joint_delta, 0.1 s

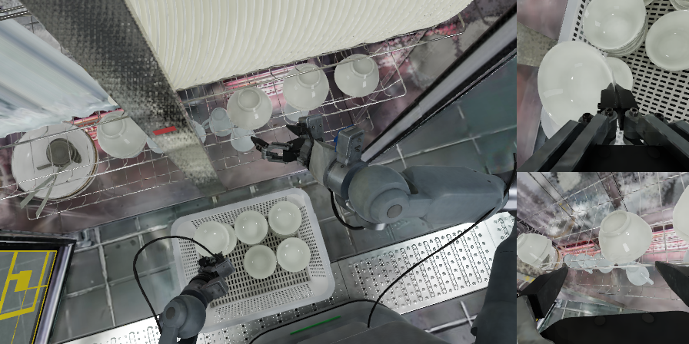R joints 7 45 -34 124 128 -9 66, 537 -12 578, 73 39 -56, 15 -89 -43, 101. L joints 88 -39 -20 -119 20 26 42, 326 209 198, 40 -33 -85, -91 -23 -34, 2. Camera 296 95 1318, 21 -7 -98, -32 -95 0

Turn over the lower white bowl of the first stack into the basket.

R530537470484479477557501 L443504563493557565534498
